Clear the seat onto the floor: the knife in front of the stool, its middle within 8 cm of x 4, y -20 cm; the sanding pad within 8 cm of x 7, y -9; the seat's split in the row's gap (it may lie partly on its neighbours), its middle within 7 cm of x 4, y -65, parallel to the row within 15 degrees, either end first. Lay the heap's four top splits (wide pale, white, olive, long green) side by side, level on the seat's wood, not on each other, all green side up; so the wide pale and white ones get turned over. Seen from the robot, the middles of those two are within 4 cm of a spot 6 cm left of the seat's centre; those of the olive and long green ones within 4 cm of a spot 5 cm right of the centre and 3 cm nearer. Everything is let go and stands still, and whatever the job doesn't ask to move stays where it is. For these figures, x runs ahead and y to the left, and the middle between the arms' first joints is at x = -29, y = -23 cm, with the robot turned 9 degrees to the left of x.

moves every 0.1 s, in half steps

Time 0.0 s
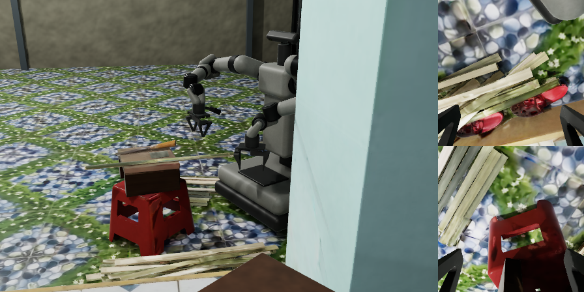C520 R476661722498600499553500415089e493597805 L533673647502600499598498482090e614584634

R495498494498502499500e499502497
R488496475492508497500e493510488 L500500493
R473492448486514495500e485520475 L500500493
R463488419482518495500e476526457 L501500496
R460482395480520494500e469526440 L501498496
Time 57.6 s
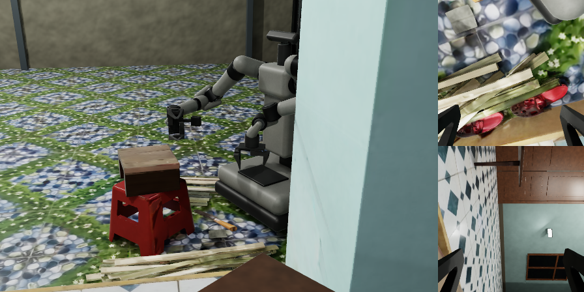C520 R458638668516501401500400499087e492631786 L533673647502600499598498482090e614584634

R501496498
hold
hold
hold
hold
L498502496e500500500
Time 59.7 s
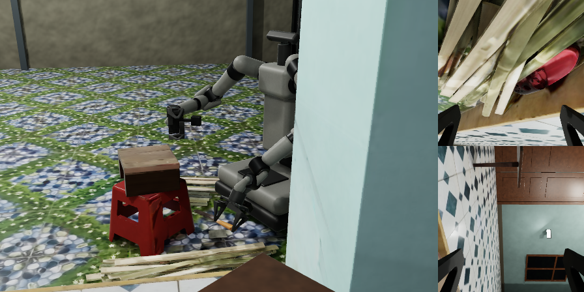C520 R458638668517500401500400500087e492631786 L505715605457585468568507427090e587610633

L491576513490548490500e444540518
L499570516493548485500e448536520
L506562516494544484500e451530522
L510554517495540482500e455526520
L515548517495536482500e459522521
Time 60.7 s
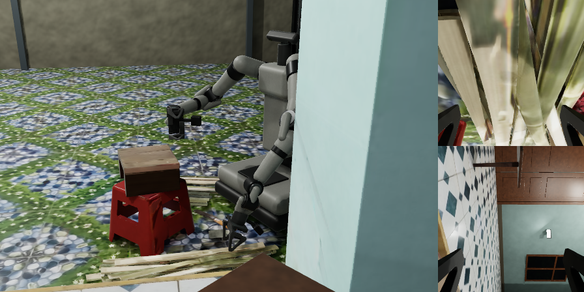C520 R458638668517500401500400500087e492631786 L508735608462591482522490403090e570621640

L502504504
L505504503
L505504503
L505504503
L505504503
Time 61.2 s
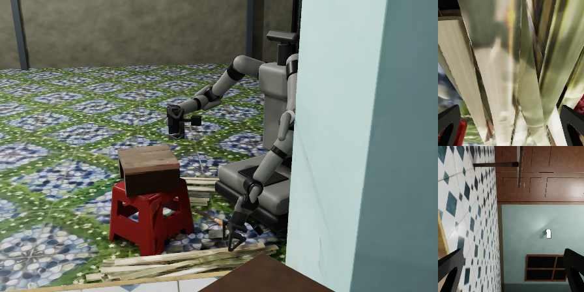C520 R458638668517500401500400500087e492631786 L509735609463591483521490403090e569621641

L503502502
hold
hold
hold
L498506506500500500466
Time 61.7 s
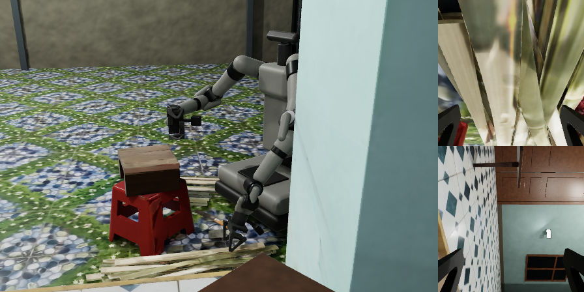C520 R458638668517500401500400500087e492631786 L509736609463591483521490403083e569621641

L498514511500500500466
L498522511499500502479
L497520505
L494514498
L491508496
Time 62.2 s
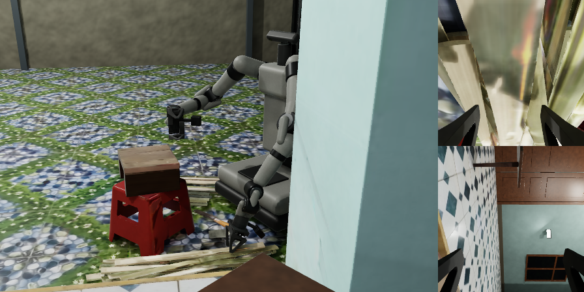C520 R458638668517500401500400500087e492631786 L510741610465592483520490403054e568625643

L488506497
L490508500
L492510502
L492508502e480508515
L492502502e482502512
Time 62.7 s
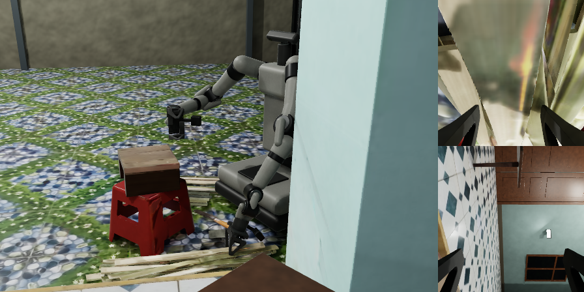C520 R458638668517500401500400500087e492631786 L510743610464592482520489403055e565627645

L492498502
L491496499
L491496499
L491496499
L491496499
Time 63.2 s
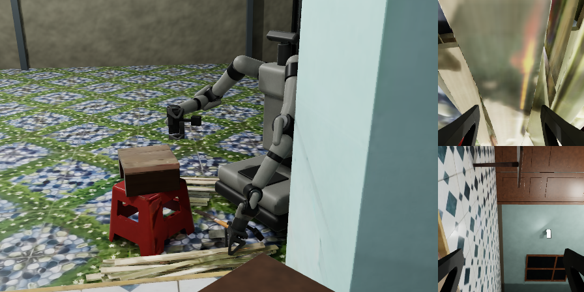C520 R458638668517500401500400500087e492631786 L510743610464592482520489403055e564627646

L493498500
L496498499
hold
hold
hold
L500500500500498500460
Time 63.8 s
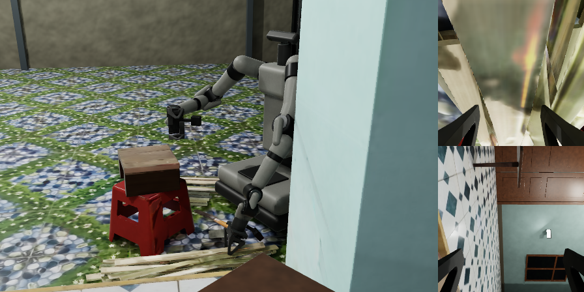C520 R458638668517500401500400500087e492631786 L509743610463591482521490403048e564627646

L500500500500498500460
L504502498499500497460
L503502499499500497468
L499500502500500500468
L499500502500500500468
L501476498
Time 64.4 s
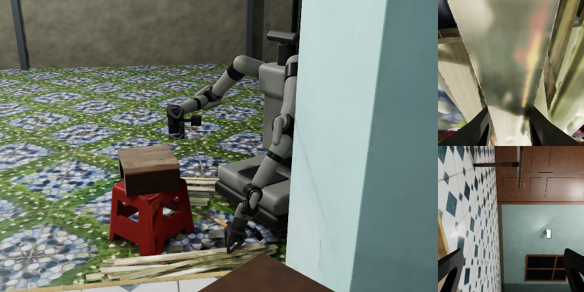C520 R458638668517500401500400500087e492631786 L509743611463591483521490403033e564626646

L501450498
L501456488
L503472468494496501490
L507494478
L506500492
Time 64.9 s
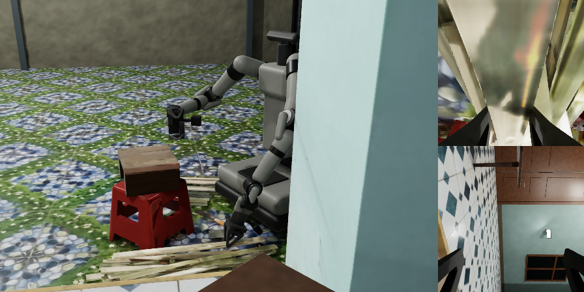C520 R458638668517500401500400500087e492631786 L508737612463591484520491402033e568621642

L505500493
L503498492
L502498494
L502498494
L501498496
hold
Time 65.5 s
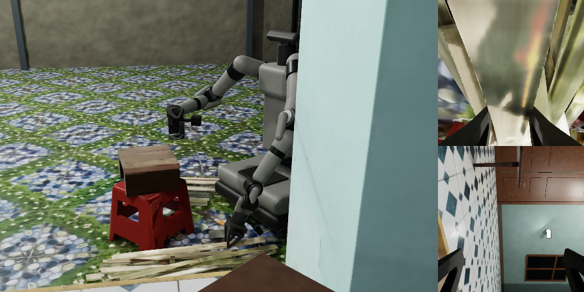C520 R458638668517500401500400500087e492631786 L509737611463591483521491403033e568621642

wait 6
L499496504503498499490e502498497
L495484518515492503490e511490491
L485464536530484506490e522480481
L468438558545480512490e532470474
L454406570555480516490e542460471
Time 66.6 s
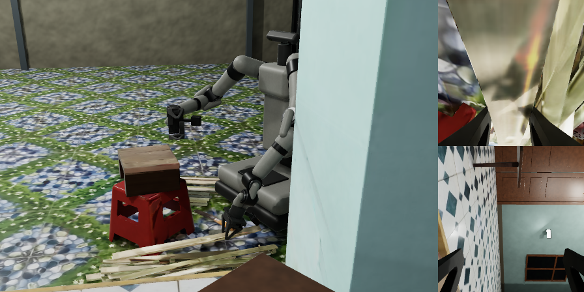C520 R458638668517500401500400500087e492631786 L505729619460592499533514407033e573616638

L447374578560484522490e549454468
L444344578561488525490e554448471
L447326578560494526490e553448476
L455320573554502524490e550450481
L470334565545506523490e543456486
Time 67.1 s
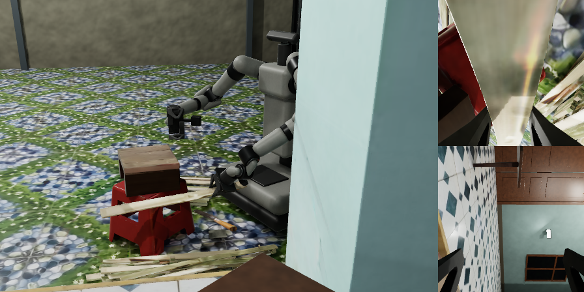C520 R458638668517500401500400500087e492631786 L492689638443573538532563429033e584605632

L483364554534508518490e533466491
L495416535521506512490e522480496
L500464517510504507490e508492498
L502490508
L500496507
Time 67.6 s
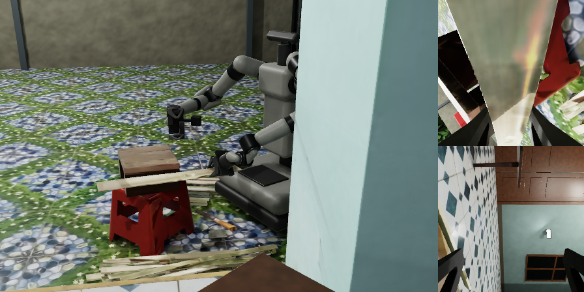C520 R458638668517500401500400500087e492631786 L491675643439564548526572436033e589600631

L499496509
L499496509
L499496509
L501498506
hold
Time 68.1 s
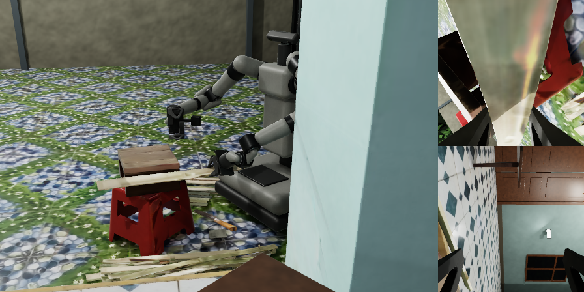C520 R458638668517500401500400500087e492631786 L491674644439563549525573437033e589601631

hold
hold
L491488520509500501490e501508498
L470454565531498511490e510532500
L453404608556494524490e524558500
L461370624570496529490e537574503
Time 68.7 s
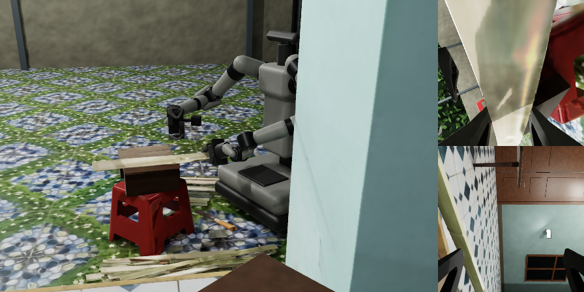C520 R458638668517500401500400500087e492631786 L483658659432539562514590459033e591607631

L491364605569500523490e543578508
L510386570556500517490e544566510
L516430540535500509490e532542510
L510480517513500502490e515518506
L504504501
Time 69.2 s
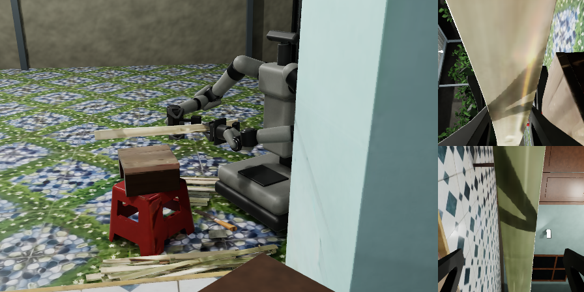C520 R458638668517500401500400500087e492631786 L484637672429507570503600493033e598619632

L502504497
hold
hold
hold
hold
hold
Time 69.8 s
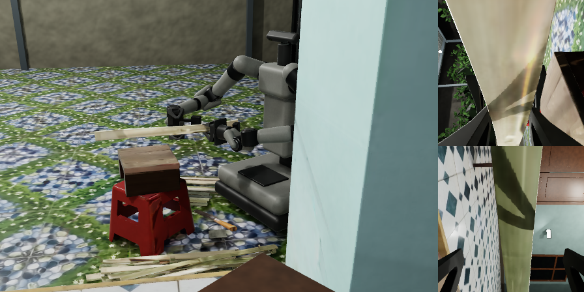C520 R458638668517500401500400500087e492631786 L484638672429508570503600492033e598619632

hold
hold
hold
R505498489500500500471
R509498480499500502471
R510496475501500503483
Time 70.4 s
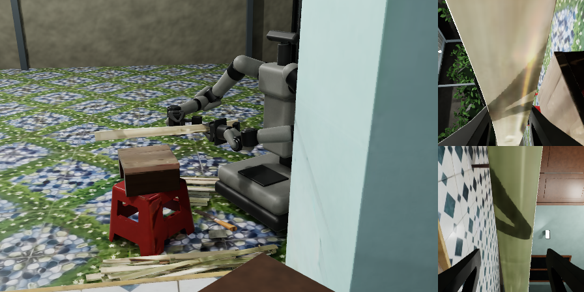C520 R459637666517500402500400500057e492632784 L484637672429508570503600492033e599618632

R506498480
R503498485e507518490
R503500488499502502500e508520488
R505498489
R507502490
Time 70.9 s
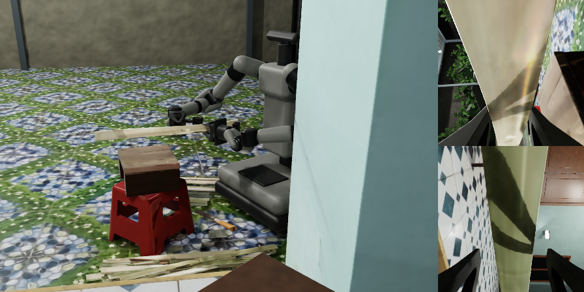C520 R460637663517500401502400500057e492634782 L484637672429508570503600492033e599618632

R505500489
R505500489501500503500
R503500492
R501500496
hold
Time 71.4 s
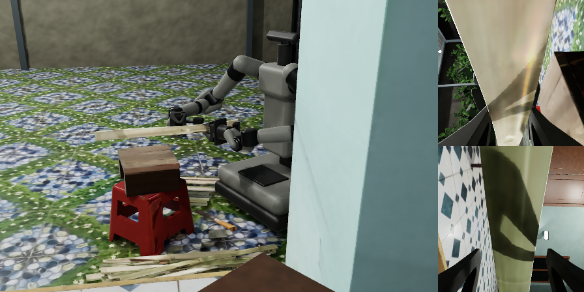C520 R461637662517500401502400501057e493635781 L484637672429508570503600492033e599618632

hold
hold
hold
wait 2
R500500500500500500460
R500500500500500500460
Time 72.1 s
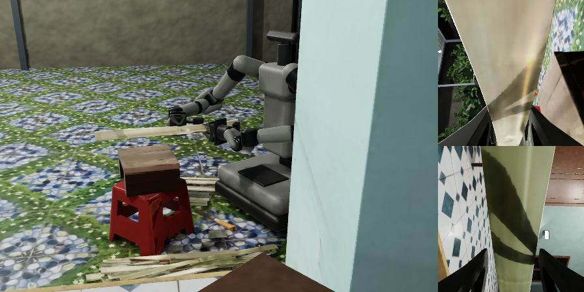C520 R461637661517500401502400500039e492635781 L484638672429508570503600492033e599618632

R500500500500500500460
R500500500500500500467
R500500500500500500467
R500500500500500500467
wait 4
L505500493500500500524
L510498490500500500524
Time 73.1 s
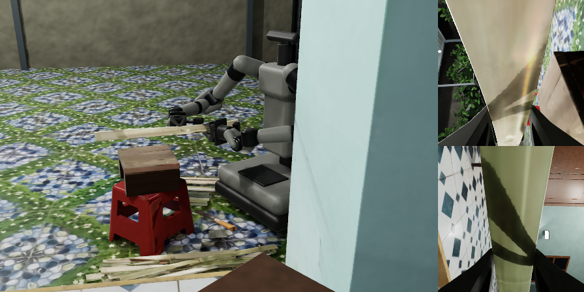C520 R461637661517500401503400500034e492635781 L485637671429508570503600492043e599619632

L513498485500500500522
L514500490501502498505e514518505
L512502493e514526507
L511510498
L513512502
